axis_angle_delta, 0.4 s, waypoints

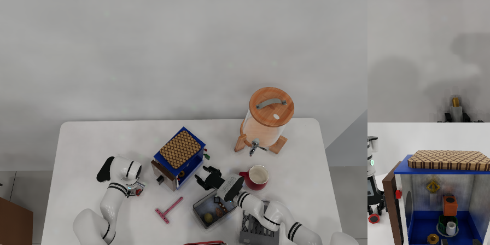R 429 -41 98, 63 60 -49, 69 -72 1, 40. L 407 242 15, 6 11 -99, 86 -51 0, 18. Camera 55 46 1328, 44 -2 -90, -7 -100 -1

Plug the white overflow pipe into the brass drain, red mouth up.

right position: -1.8 0.4 0.5; rotation: 0.78 0.54 -0.32 5.4; gripper: 4.1
left position: -0.5 -1.0 1.4; rotation: -0.53 -0.01 0.85 3.8; gripper: 0.0
